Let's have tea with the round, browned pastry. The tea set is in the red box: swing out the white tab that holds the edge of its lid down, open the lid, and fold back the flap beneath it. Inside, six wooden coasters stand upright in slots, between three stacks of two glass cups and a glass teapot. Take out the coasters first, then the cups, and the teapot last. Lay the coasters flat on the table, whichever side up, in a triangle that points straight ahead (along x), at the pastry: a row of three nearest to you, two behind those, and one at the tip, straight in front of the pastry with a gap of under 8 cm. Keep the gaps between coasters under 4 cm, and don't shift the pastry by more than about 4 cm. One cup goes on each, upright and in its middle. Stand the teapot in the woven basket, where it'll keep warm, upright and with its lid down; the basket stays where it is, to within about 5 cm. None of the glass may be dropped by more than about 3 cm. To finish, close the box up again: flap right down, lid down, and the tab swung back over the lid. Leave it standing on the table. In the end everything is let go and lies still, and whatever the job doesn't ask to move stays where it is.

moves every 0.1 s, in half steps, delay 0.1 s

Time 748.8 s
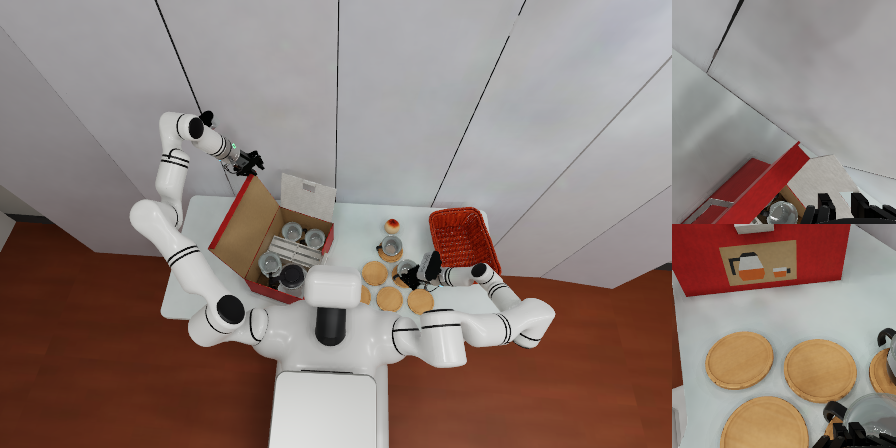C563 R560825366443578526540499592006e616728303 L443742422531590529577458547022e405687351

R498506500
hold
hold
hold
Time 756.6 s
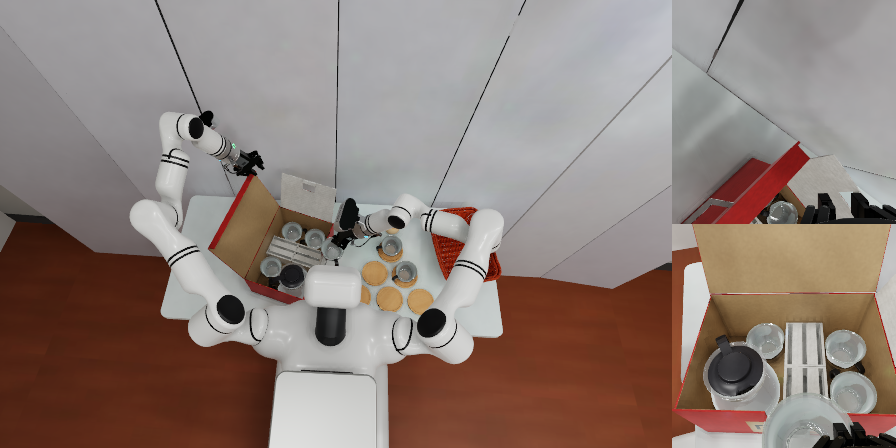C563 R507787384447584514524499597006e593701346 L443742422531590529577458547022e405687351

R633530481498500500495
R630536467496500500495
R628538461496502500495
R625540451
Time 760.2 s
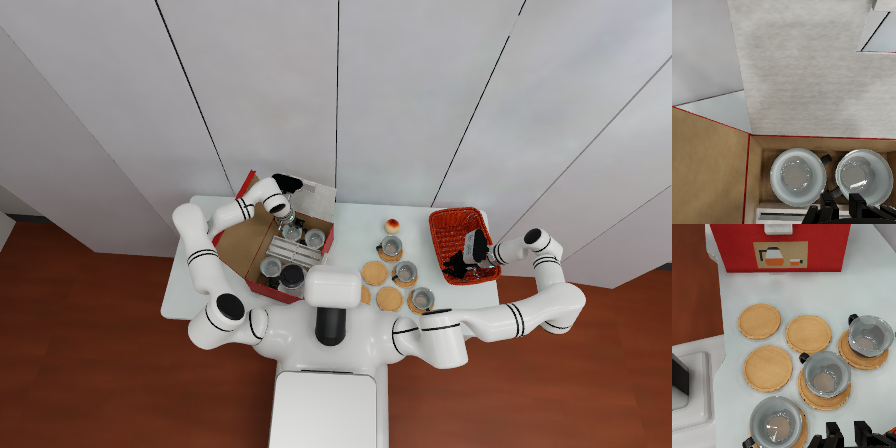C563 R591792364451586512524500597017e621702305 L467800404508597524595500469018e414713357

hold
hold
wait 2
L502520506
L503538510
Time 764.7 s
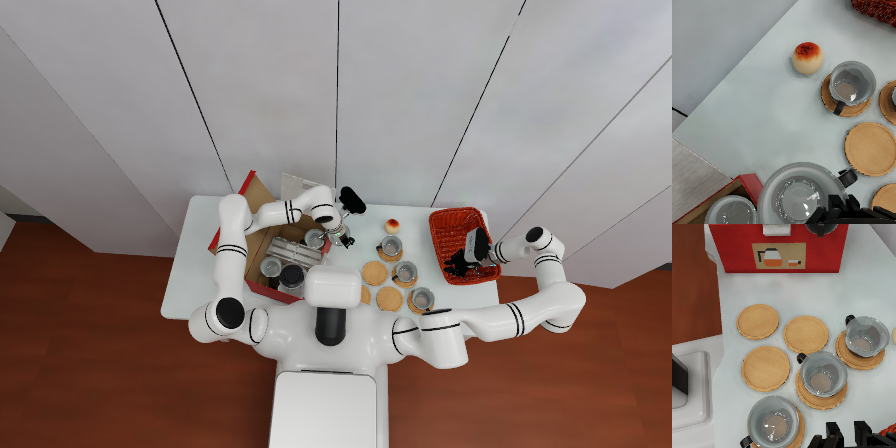C563 R591791364451586512524500597017e621701306 L516794383522597514552501415005e445713363

L600578430498546500496
L596582431500544500496
L585586437498542498496
L577584444498542498496
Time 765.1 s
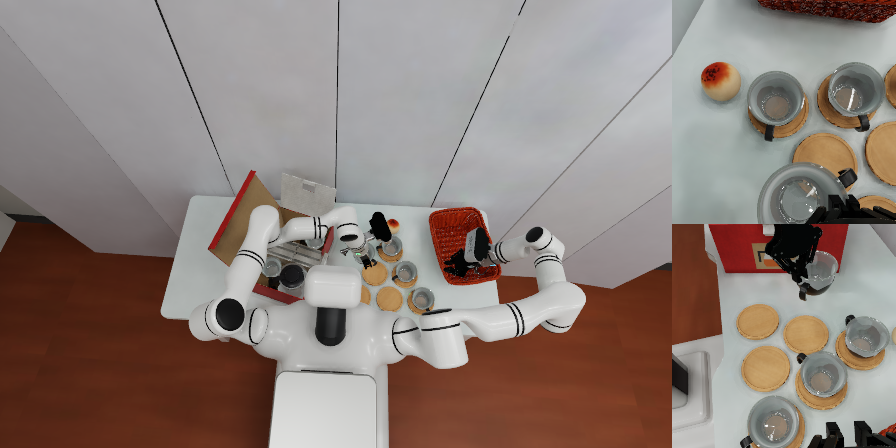C563 R591791364451586512524500597017e621701306 L531808373524597508527501404005e459720359

L550578461498526500496
L532570470498514498496
L513552485
L507536490
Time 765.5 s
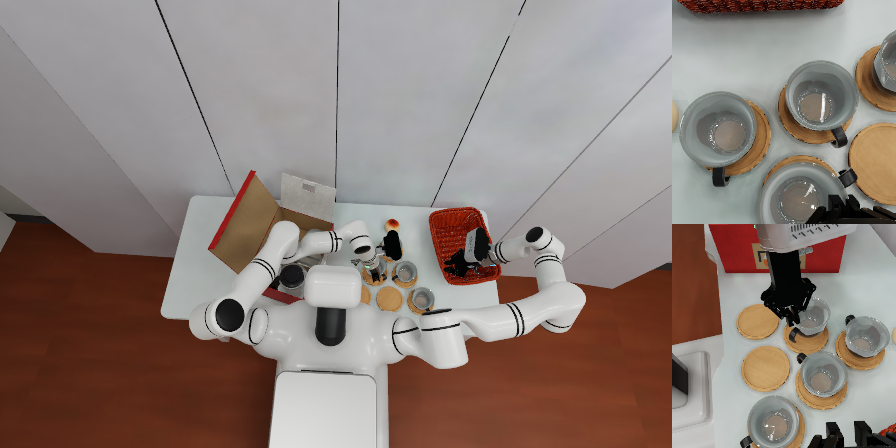C563 R591791364451586512524500597017e621701306 L540824367526597503510500401005e469728352

L506518494e512498495
L504506494e508492500
L506498498
L504498500
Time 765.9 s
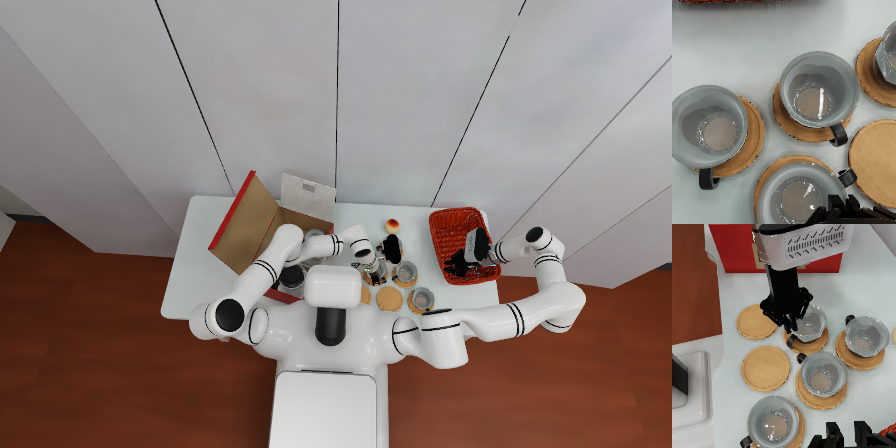C563 R591791364451586512524500597017e621701306 L540826367526597503510500401005e470728351

hold
L504498500
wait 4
L500500500500500500514
L500500500500500500512
L500500498500500500509
hold
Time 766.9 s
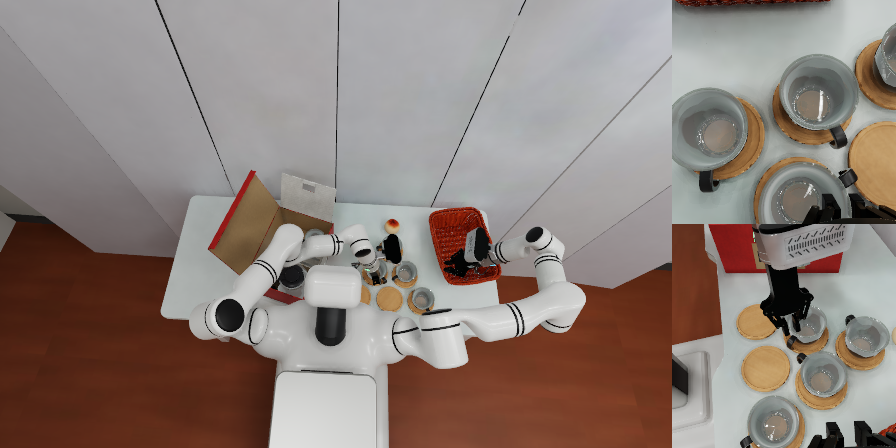C563 R591791364451586512524500597017e621701306 L540826367526596503510500401016e470728351

hold
hold
L498478502
L498454502
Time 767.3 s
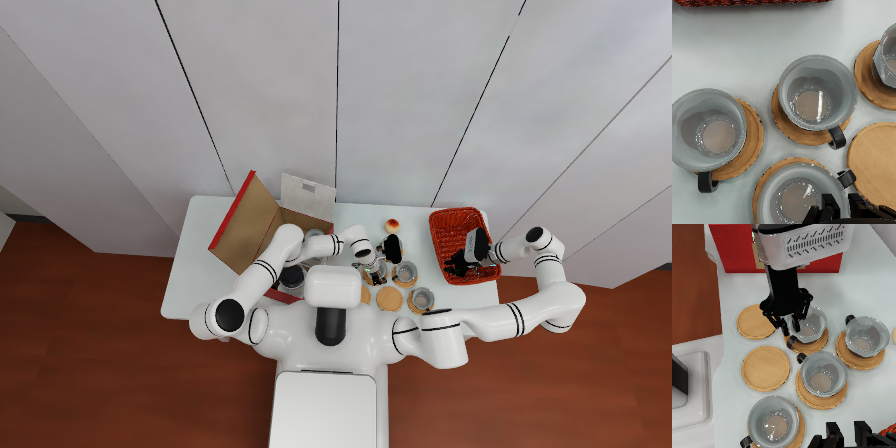C563 R591791364451586512524500597017e621701306 L540825366526596502510500401016e470728352

L492442508500496500500
L485444511502494500500
L459450524504484498500
L438454537504476496500
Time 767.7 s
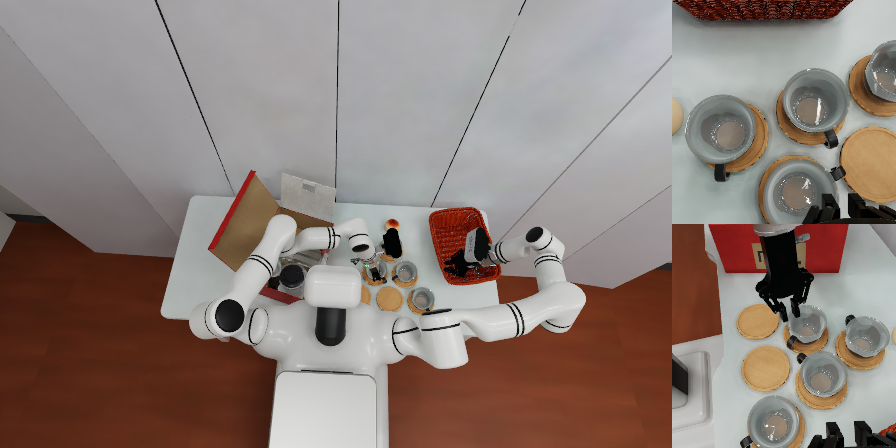C563 R591791364451586512524500597017e621701306 L538813367527596504516500401016e462721357

L407454557504470498500e402464537
L395448562504466496500e389460530
L387448566506464496500
L383452567506466496500
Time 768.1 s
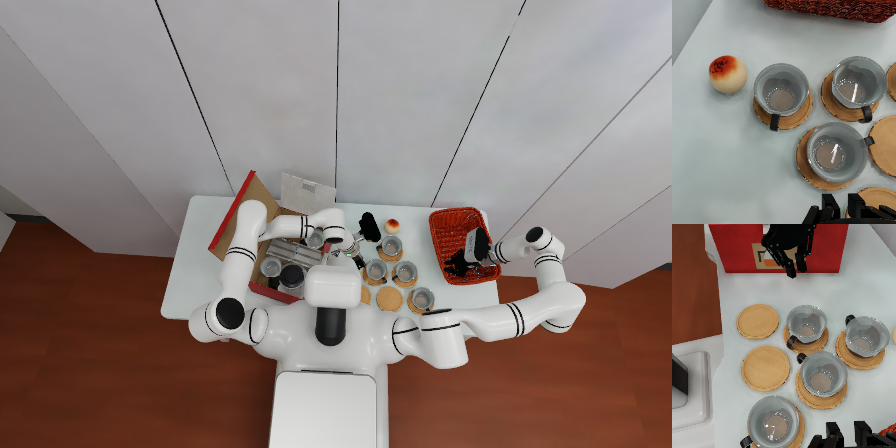C563 R591791364451586512524500597017e621701306 L522805376528595512535501406016e446716362

L381456565504466496500
L379462565504464494500
L377476563504462494500
L375486563504462496500
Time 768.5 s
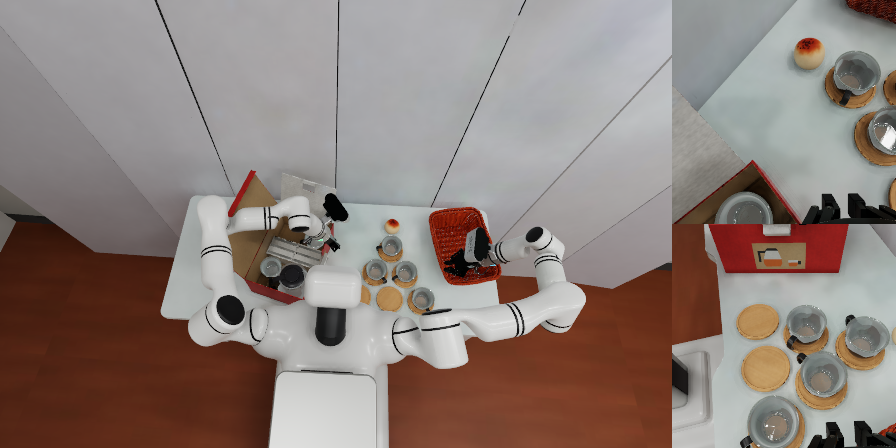C563 R591791364451586512524500597017e621701306 L496796390528593522560501420016e422710360

L379504559504464496500
L387518554504466494500
L412528539502472496500
L438526529502476496500
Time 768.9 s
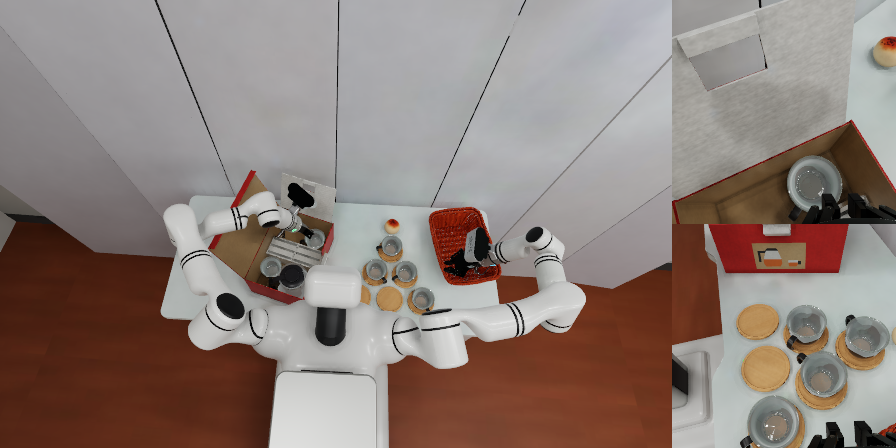C563 R591791364451586512524500597017e621701306 L477798400526592530575501434016e408710355

L473516514500488498500
L488508503
hold
hold
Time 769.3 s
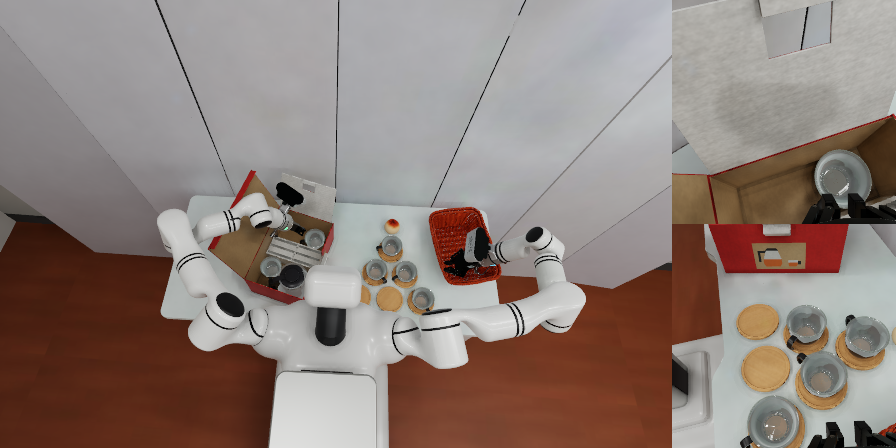C563 R591791364451586512524500597017e621701306 L471800403524591532580500440016e405712352

hold
L506518506500500500511
L511536511500500500511
L519562519500500500507
L523580525
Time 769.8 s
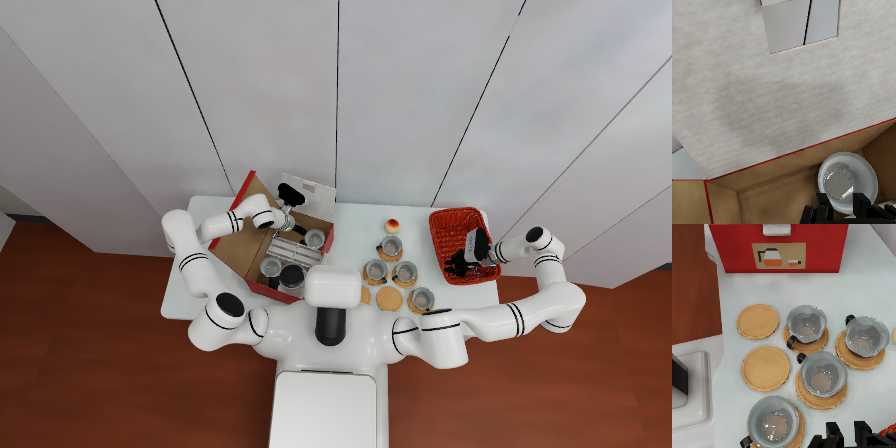C563 R591791364451586512524500597017e621701306 L472805405524591533580501440026e407715353

L525584523
L527578521
L521558511
L514542501
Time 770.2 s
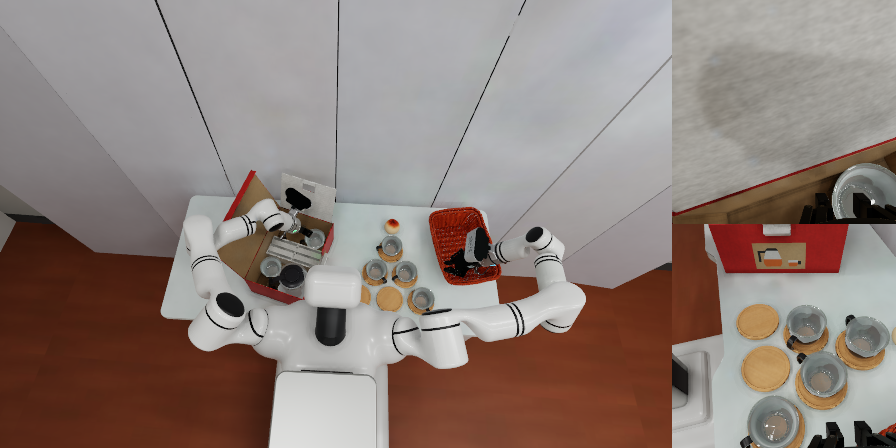C563 R591791364451586512524500597017e621701306 L476820410524591533580501440026e415725354

L508534500
L502534496
L502520496
L502508498
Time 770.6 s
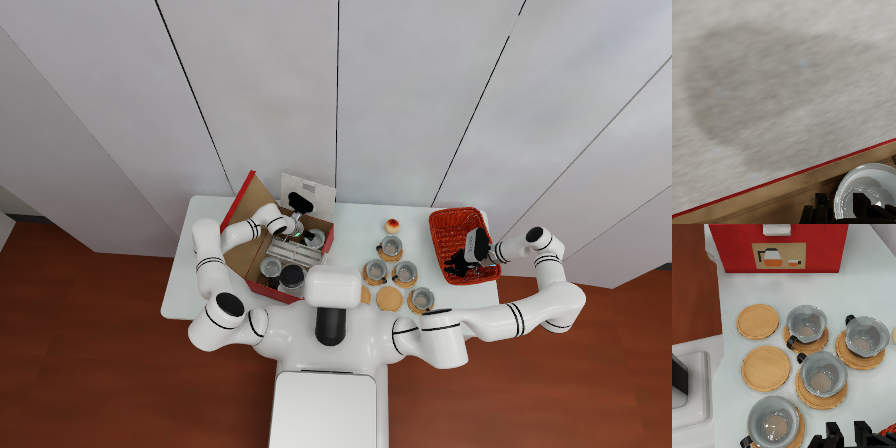C563 R591791364451586512524500597017e621701306 L477827410524591533580500440026e418729354

hold
hold
hold
L502500498500500500474
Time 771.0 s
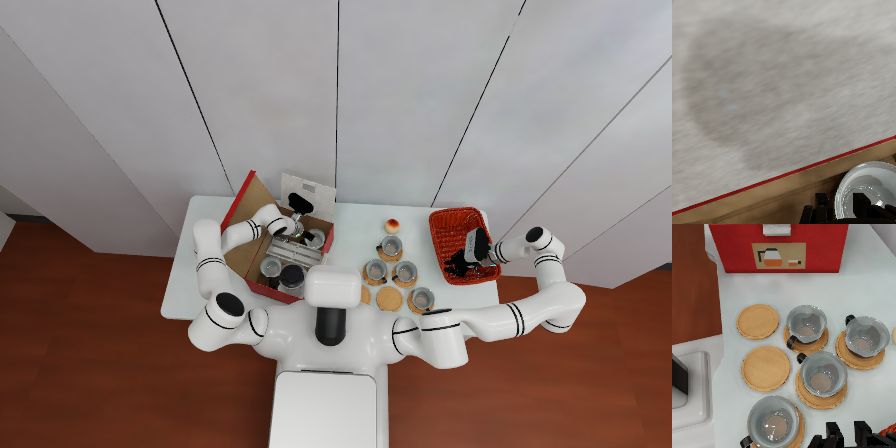C563 R591791364451586512524500597017e621701306 L477827410524591533580500440026e418729354

L500500498500500500474
L500500500500500500486
hold
hold
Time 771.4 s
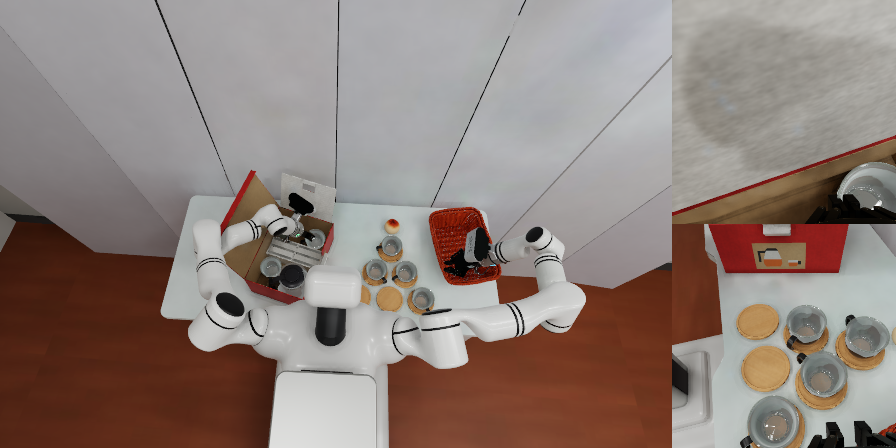C563 R591791364451586512524500597017e621701306 L477827410524591533580500440005e418728354

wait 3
L500476500
L500450500
L500406506
L496380506
L495376510
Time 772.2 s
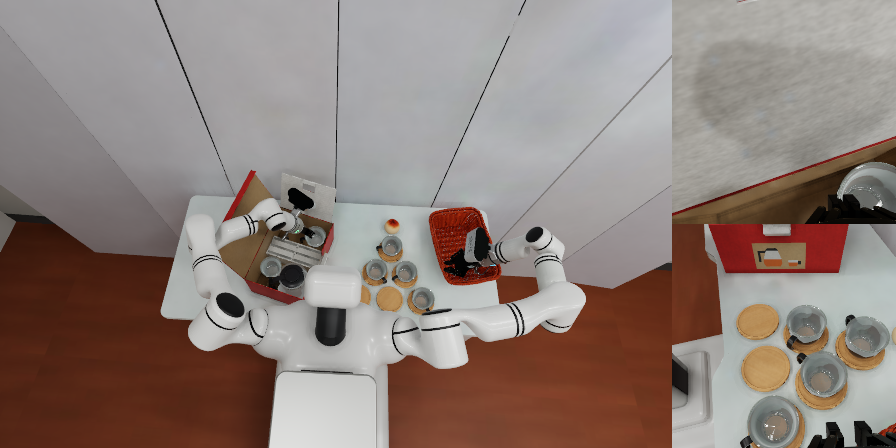C563 R591791364451586512524500597017e621701306 L478815409524592532580499440005e415722355

L493384510
L506412500502504500496
L522434493502508500496
L550456471500516500496
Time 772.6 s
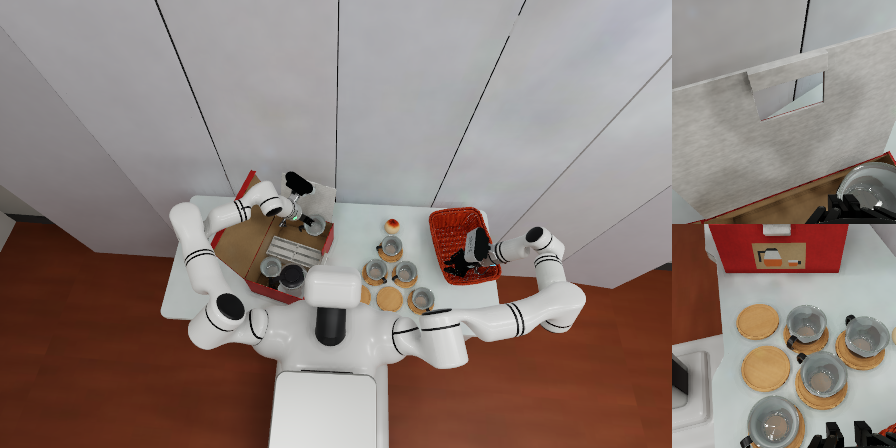C563 R591791364451586512524500597017e621701306 L479794408525592531578500438005e414710358

L580462460502524500496
L607476442500530498496
L620488431500532498496
L622506423500532500496
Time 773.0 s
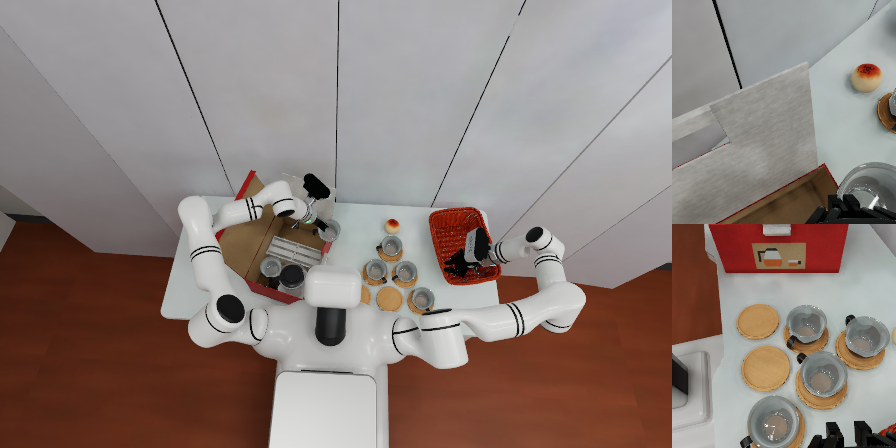C563 R591791364451586512524500597017e621701306 L495789400530591528568500426005e420708360

L620520421500532500496
L614532418500532500496
L610536416500532500496
L607542410500532498496
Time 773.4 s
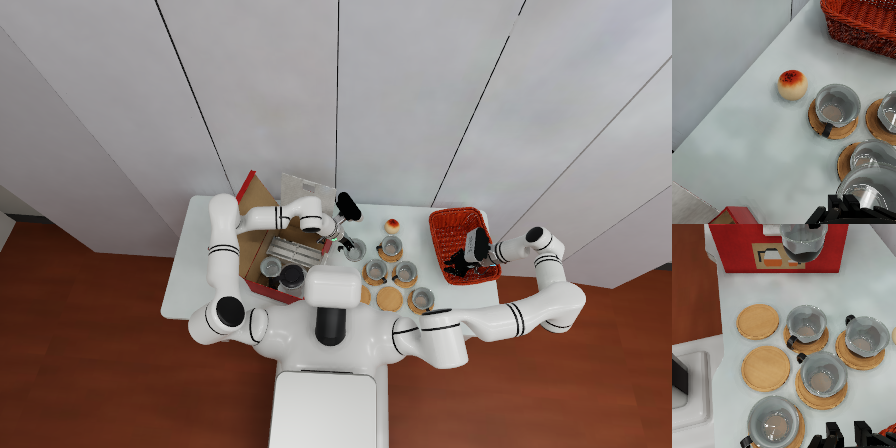C563 R591791364451586512524500597017e621701306 L520795383535592519548500412005e438712363

L607544410500532498496e588544489
L603552412500534500496
L603558414498534500496
L592570427498532498496
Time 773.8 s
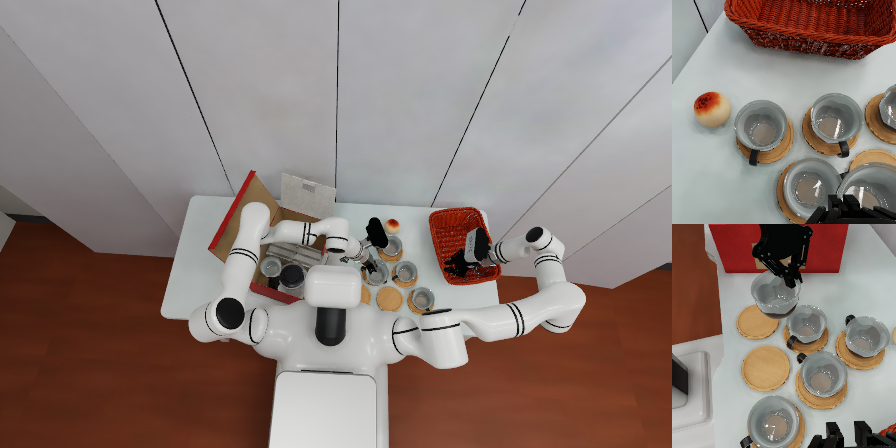C563 R591791364451586512524500597017e621701306 L537804368538592512529501404005e453719361

L583578437498530498496
L554580459498520500496
L533574472498512500496
L513556487
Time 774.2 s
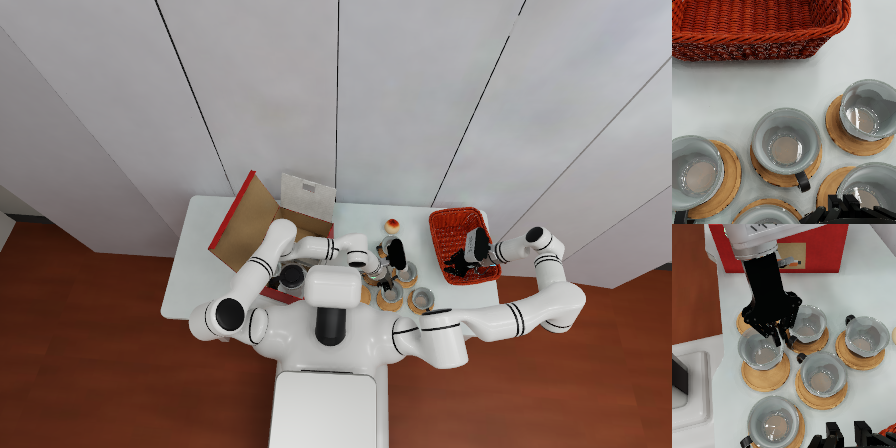C563 R591791364451586512524500597017e621701306 L551819359540591505511501401005e466727354

L506540492e513508489
L504518496e508496498
L504502500
hold
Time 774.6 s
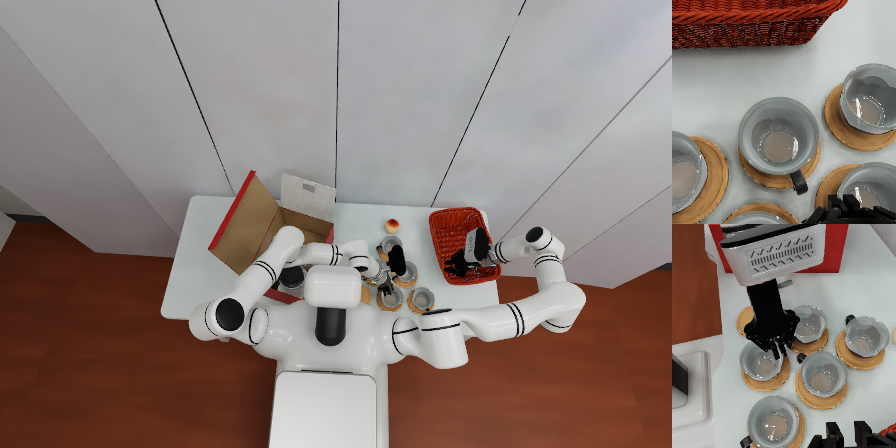C563 R591791364451586512524500597017e621701306 L552826358540592504510500401005e469730351

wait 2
L500500500500500498514
L500500500500500500512
L498500502500500500509
hold
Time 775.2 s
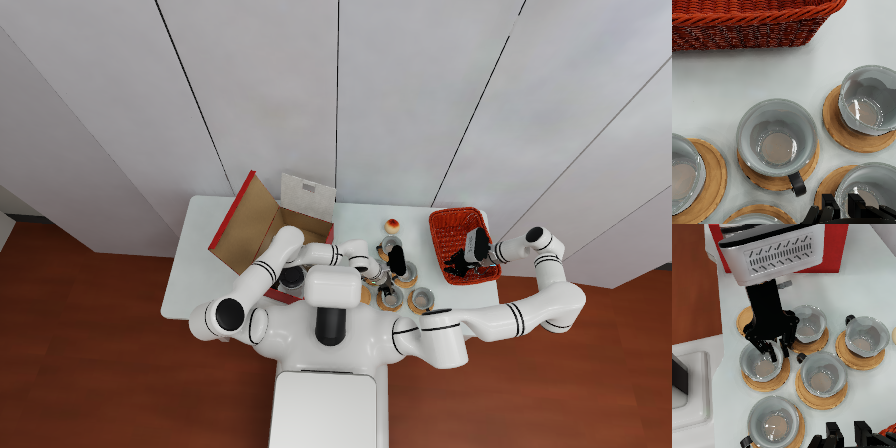C563 R591791364451586512524500597017e621701306 L552826358540591504510500401016e469730351

hold
hold
L500474500
L500450500
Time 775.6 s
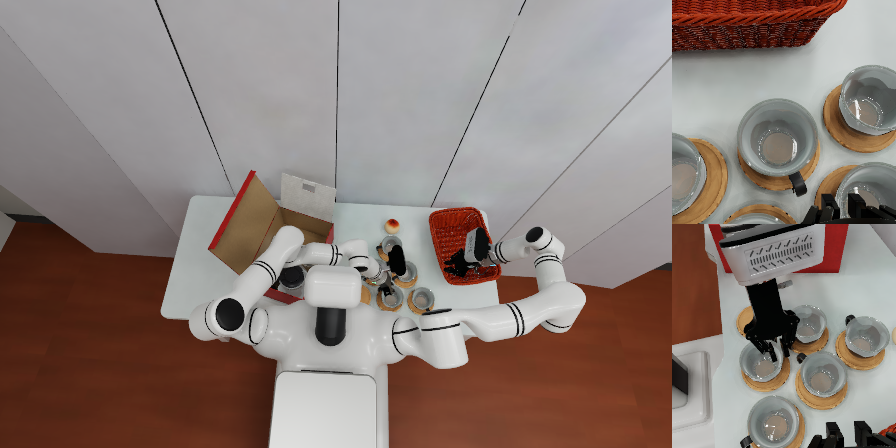C563 R591791364451586512524500597017e621701306 L552825358540591504510500401016e469729352

L488440507502502502500
L474442509502506504500
L443446511505512510500
L417448513505516514500e452440537
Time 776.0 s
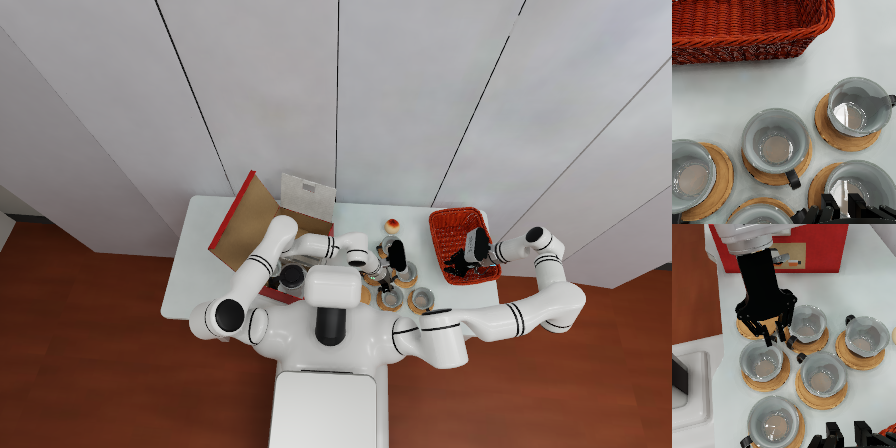C563 R591791364451586512524500597017e621701306 L548814357539592503506500400016e465722356

L391448516505520516500e434438536
L381444521507520516500
L373448521507518516500
L371450521505518516500
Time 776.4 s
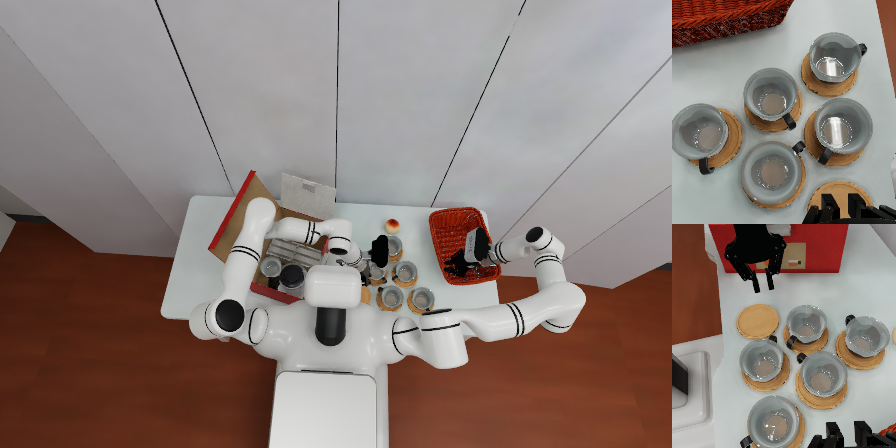C563 R591791364451586512524500597017e621701306 L527804359529596501490504401016e452711363

L369454521505518518500
L367458519505518518500
L367468517505518516500
L363474518505518516500
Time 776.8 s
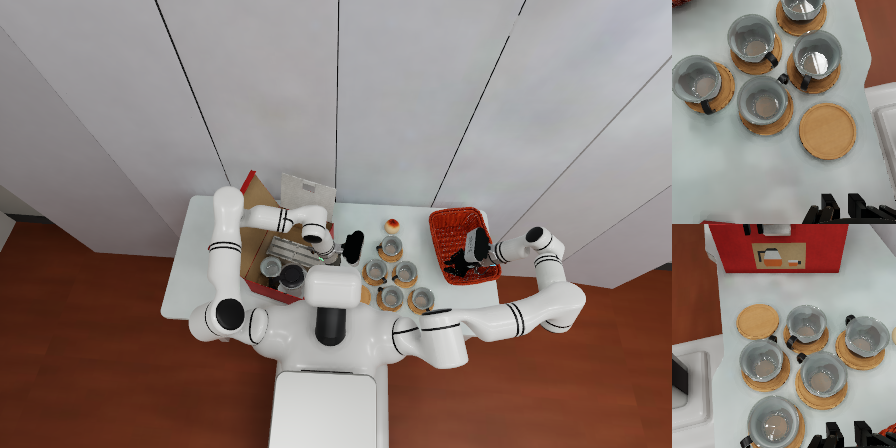C563 R591791364451586512524500597017e621701306 L497795362516599501472505404016e433700363

L361486518503518516500
L363494518503518516500
L361508516503516518500
L361514514503518518500
